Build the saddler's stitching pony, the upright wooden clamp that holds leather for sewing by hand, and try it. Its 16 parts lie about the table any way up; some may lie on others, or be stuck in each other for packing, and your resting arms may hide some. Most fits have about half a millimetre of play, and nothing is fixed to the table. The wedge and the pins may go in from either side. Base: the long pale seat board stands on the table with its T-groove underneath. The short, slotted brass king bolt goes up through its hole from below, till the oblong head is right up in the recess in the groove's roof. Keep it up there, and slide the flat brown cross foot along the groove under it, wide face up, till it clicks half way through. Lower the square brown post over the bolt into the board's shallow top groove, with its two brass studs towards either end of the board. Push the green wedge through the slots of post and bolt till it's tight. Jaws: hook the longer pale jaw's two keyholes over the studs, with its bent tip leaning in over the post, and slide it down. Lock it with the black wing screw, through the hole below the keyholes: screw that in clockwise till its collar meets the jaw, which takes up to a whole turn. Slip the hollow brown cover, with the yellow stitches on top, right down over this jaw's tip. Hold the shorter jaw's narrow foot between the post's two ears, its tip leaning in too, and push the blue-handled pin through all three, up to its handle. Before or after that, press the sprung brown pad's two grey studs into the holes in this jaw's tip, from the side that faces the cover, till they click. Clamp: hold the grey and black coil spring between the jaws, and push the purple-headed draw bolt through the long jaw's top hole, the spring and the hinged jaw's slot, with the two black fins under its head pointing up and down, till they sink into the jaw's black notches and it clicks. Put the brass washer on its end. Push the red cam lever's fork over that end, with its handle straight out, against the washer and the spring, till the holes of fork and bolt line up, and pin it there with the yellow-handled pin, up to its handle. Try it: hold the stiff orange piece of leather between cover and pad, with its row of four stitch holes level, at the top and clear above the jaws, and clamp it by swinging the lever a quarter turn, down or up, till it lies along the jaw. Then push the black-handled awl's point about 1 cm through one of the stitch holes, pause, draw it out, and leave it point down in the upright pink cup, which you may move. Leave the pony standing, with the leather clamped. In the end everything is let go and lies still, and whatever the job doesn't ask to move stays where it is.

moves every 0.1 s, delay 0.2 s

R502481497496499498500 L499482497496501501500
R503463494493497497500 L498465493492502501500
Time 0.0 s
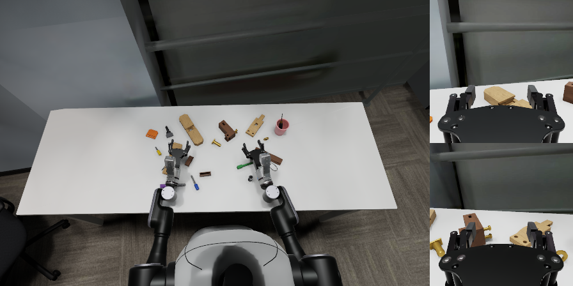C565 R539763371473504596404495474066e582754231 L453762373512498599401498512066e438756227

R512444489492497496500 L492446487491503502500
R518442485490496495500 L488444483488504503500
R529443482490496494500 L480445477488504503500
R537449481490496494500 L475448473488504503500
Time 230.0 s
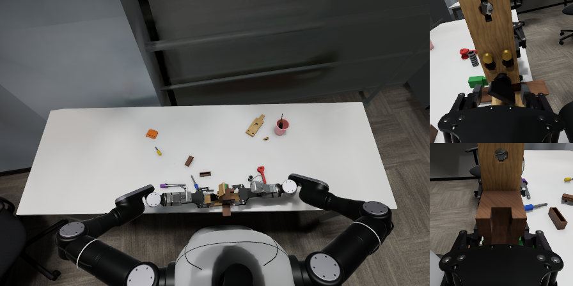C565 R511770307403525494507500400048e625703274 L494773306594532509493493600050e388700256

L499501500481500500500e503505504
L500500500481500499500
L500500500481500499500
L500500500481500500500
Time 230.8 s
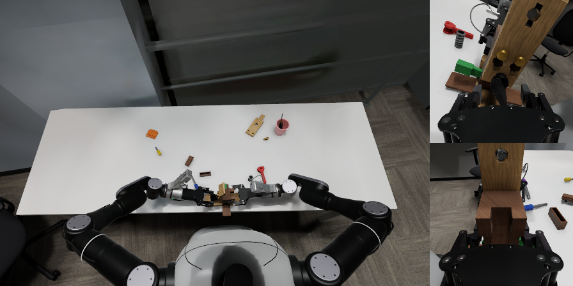C565 R511770307403525494507500400048e625703274 L494772306595529491494548588050e392702263

L500500501481500499500
L500501501481500500500
L500502499489500500460e504507502
L500502500497500500460e500505498
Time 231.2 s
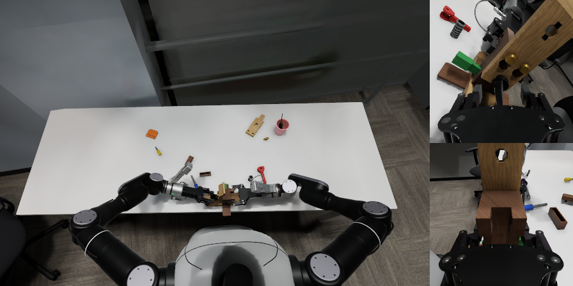C565 R511770307403525494507500400048e625703274 L494772306595525484494568573050e394703266

L499501499500500500461
L499501500500500500480
L499500500500500500492
L500500499500500500493
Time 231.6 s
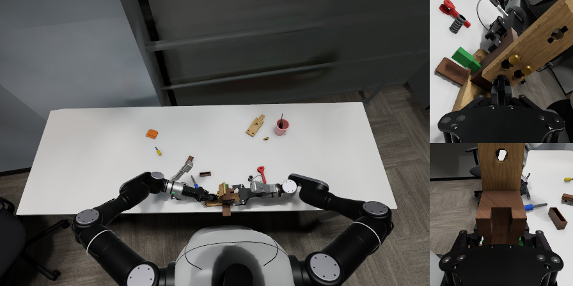C565 R511770307403525494507500400048e625703274 L494772306595525483495569572008e394705266

L500500499500500500493
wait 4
L500500500508500501492
L500500500516500501492
L500500500519500501492
L500500500519500501492
L500500500519500501492
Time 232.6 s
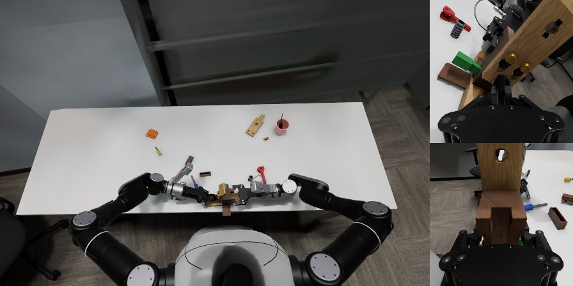C565 R511770307403525494507500400048e625703274 L494772306595529488494555584008e393704263

L500500500519500501492
L499500500518500501492
L499500499518500501492
L500501499519500501492
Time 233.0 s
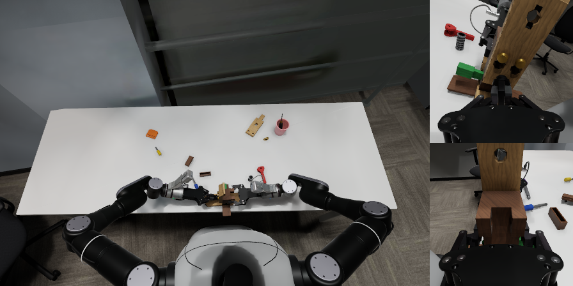C565 R511770307403525494507500400048e625703274 L494772306594533498493526596008e390702259

L500501499519500501492
L500501499518500501493e494503486
L499500499518499501492e495503486
L500500499518499501492
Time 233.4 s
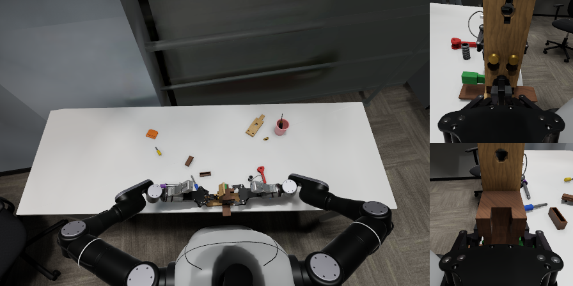C565 R511770307403525494507500400048e625703274 L495772306594534506494501600008e388702255

L500501499518500501492
L500501499519500501492
L500501499519500501492
L499501499518500501492
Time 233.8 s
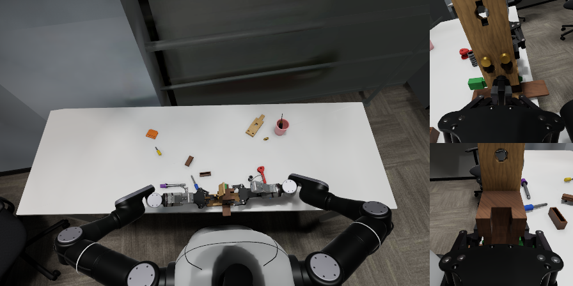C565 R511770307403525494507500400048e625703274 L495772306593533516494472596008e386702251

L499501499518500501492
L500501500518500500492
L500501500518500500492
L500501500518500501492
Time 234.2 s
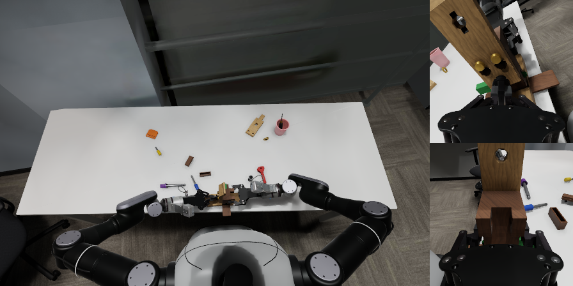C565 R511770307403525494507500400048e625703274 L495772306593529524495447585008e386703248

L500501500519500501493
L500501500511500501493
hold
Le500503496
